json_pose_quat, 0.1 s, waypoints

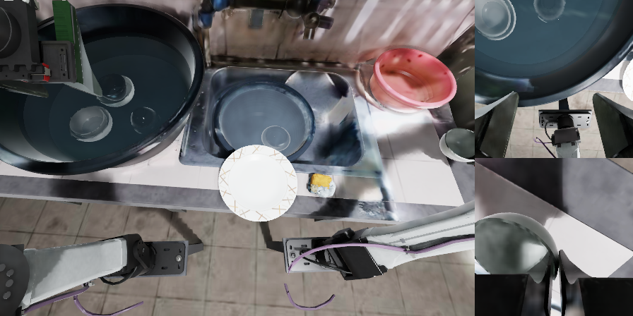R 224 -651 283, 31 -24 -92, -91 -36 -21, 6. L 277 273 505, 46 -1 -89, -1 -100 1, 87. Camera 42 4 752, 39 -2 -92, -2 -100 2
{"right": {"position": [0.224, -0.651, 0.283], "rotation": [0.010, 0.799, -0.567, 0.199], "gripper": 0.006}, "left": {"position": [0.277, 0.273, 0.505], "rotation": [0.005, 0.972, -0.002, 0.236], "gripper": 0.087}}

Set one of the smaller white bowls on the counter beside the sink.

{"right": {"position": [0.222, -0.653, 0.275], "rotation": [-0.006, 0.802, -0.561, 0.207], "gripper": 0.000}}
